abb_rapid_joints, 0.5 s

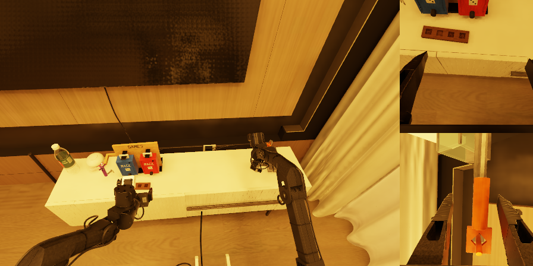R joints 10 120 -125 29 -43 -142, 582 -344 168, 56 -56 -61, 70 71 -1, 42. L joints -29 58 -35 -15 31 -5, 340 283 245, 82 4 -57, 5 -100 1, 100. Camera -51 62 965, 70 -5 -71, -6 -100 1
T_ROB_R: MoveAbsJ [9.8,120.5,-125.2,28.5,-42.8,-142.1], vmax, fine, tool0;
T_ROB_R: g_MoveTo 41.6;
T_ROB_L: MoveAbsJ [-28.6,58.0,-35.5,-15.4,30.7,-4.9], vmax, fine, tool0;
T_ROB_L: g_MoveTo 100.0;

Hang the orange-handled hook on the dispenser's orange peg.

T_ROB_R: MoveAbsJ [17.5,101.8,-95.9,20.0,-49.3,-138.1], vmax, fine, tool0;
T_ROB_R: g_MoveTo 41.7;
T_ROB_L: g_MoveTo 101.0;
